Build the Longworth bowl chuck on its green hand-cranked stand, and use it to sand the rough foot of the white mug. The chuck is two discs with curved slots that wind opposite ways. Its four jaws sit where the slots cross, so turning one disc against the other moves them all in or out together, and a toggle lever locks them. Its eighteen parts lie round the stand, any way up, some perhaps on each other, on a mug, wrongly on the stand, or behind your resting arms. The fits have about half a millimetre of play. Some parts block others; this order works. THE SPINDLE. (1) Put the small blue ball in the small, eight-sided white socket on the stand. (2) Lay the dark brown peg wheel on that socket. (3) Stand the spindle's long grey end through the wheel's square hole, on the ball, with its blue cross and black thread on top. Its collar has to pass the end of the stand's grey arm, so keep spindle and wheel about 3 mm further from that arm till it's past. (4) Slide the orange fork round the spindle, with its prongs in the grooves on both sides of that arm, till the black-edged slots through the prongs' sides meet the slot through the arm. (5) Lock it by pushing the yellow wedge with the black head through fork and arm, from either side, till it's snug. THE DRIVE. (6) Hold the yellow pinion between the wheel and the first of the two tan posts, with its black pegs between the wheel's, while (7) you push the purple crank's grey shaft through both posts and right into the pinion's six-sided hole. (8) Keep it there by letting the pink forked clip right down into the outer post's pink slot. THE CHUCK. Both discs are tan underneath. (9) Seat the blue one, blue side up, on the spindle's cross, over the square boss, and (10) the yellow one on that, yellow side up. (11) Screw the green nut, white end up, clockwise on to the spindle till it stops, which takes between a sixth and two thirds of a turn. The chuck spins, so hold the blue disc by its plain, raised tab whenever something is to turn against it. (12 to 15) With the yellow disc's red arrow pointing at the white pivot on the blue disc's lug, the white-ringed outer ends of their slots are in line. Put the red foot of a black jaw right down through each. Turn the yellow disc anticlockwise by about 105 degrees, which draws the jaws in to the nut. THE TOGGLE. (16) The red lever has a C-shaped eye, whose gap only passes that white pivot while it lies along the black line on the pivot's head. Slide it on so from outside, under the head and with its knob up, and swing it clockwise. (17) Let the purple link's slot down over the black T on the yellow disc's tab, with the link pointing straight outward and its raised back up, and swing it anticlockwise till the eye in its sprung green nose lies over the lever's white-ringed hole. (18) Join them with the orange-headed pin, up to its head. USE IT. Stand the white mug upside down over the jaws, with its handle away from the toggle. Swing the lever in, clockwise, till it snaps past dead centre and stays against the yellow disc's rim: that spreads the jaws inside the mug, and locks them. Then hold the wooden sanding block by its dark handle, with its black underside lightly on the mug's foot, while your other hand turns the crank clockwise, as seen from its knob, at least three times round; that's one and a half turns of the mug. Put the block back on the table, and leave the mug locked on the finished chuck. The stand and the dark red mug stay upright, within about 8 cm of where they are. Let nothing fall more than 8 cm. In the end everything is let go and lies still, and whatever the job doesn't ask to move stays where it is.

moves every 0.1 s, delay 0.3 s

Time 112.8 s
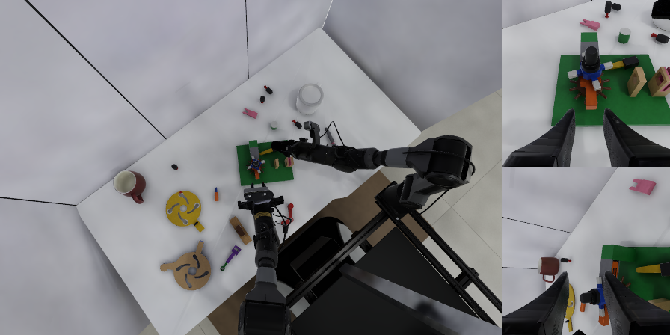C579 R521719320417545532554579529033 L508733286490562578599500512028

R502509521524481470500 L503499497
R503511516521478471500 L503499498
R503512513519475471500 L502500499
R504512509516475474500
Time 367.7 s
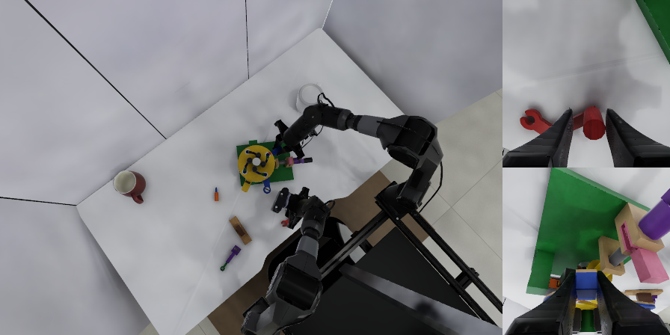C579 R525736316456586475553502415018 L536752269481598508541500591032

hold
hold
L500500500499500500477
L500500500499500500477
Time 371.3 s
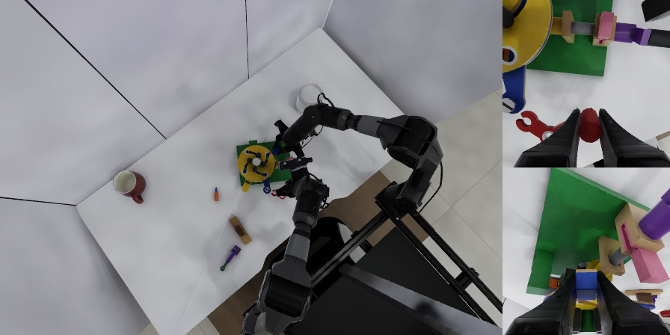C579 R525736316456586475553502415018 L536731285494598517597502523018

L502494504503501499490
L502494504503500499490
L502494504503500499490
L502495504503500499490
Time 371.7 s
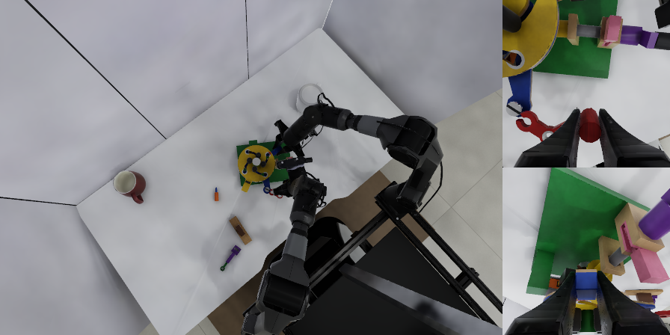C579 R525736316456586475553502415018 L535731286494598517597502523018

L502495503
L502496502
L501498501
hold
hold
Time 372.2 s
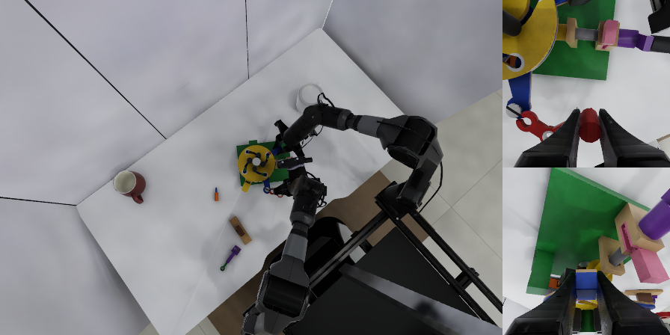C579 R525736316456586475553502415018 L536729287495598519597500523017

hold
L501502499
L501503499
L501504499
L500506498
L500507498
L500507498
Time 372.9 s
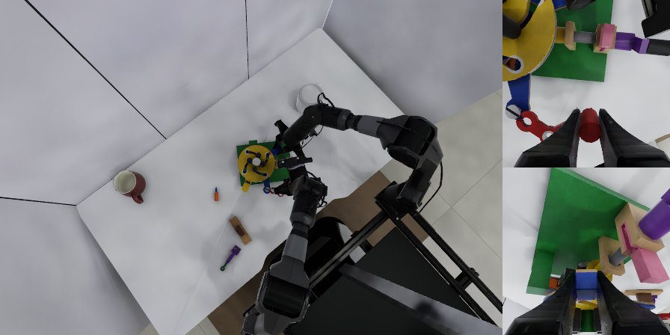C579 R525736316456586475553502415018 L536729287496598520597500523017

L500506498
L499505498
L499505498
L499505498
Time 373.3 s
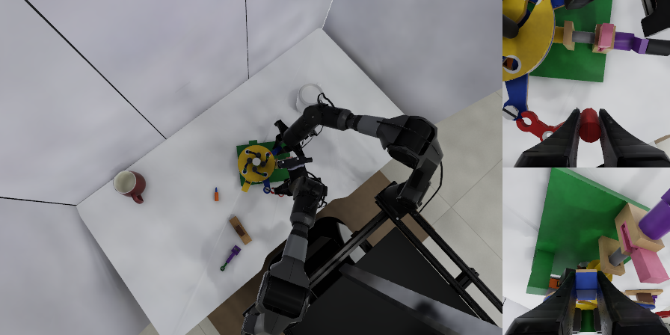C579 R525736316456586475553502415018 L536730287496598520597499523018

L499505498
L499504498
L499504499
L499503499
L500502500
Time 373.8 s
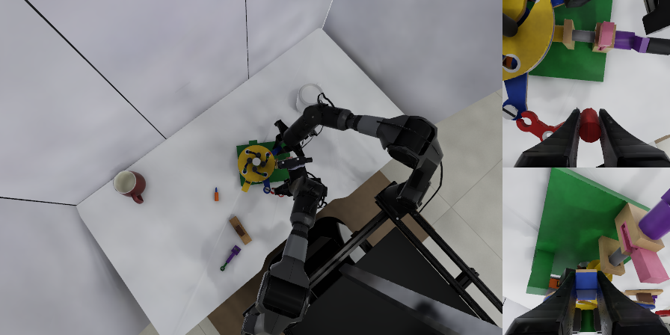C579 R525736316456586475553502415018 L536730287496598520597499523018

hold
hold
hold
hold
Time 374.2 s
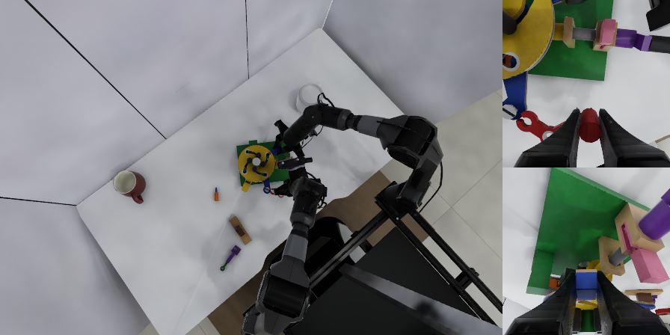C579 R525736316456586475553502415018 L536731286496598519597500523018

hold
L499500501499500501490
L498500501
L498501501
L498502500
L498502500
L497503500
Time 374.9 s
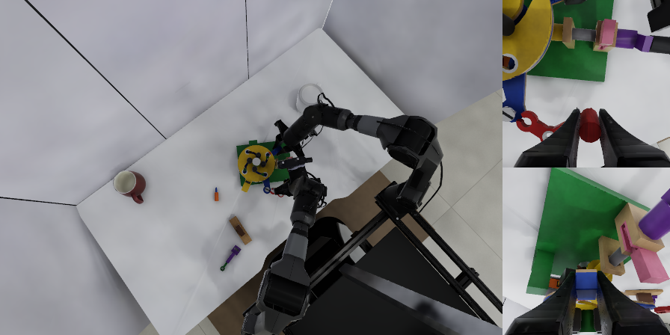C579 R525736316456586475553502415018 L536732287495598519597500523018

L496502500
L496501501
L495500501
L494500502
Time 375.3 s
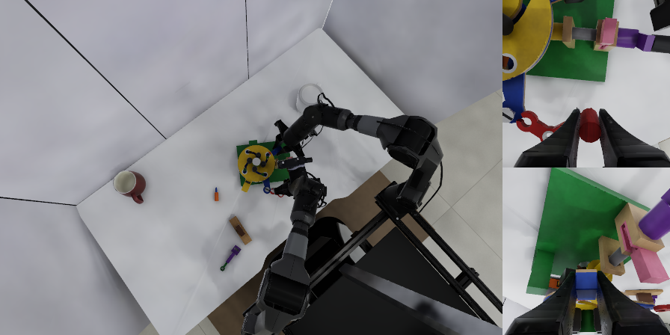C579 R525736316456586475553502415018 L536732287495598519597501522018

L493500502
L492499502
L491499503
L490499503
L491499503
L492498503
L491498504
L490498505
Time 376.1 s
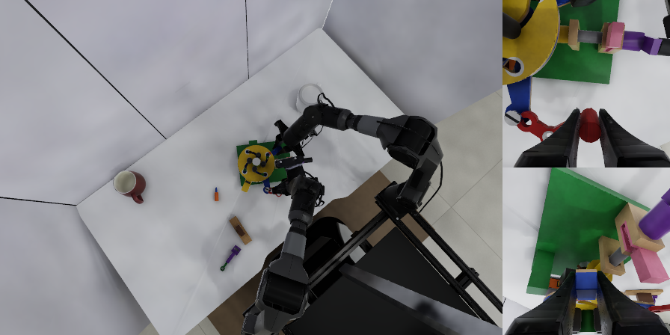C579 R525736316456586475553502415018 L534732287495598519597501523018

L491498505
L492498505
L495498504
L497498502
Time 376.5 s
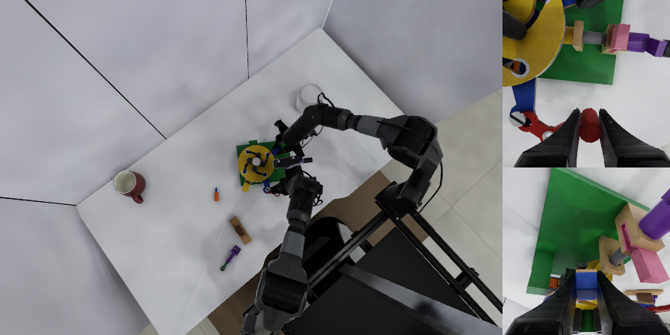C579 R525736316456586475553502415018 L532732288494598518597501523018

L498498502
L498498502
L498498502
L499498501
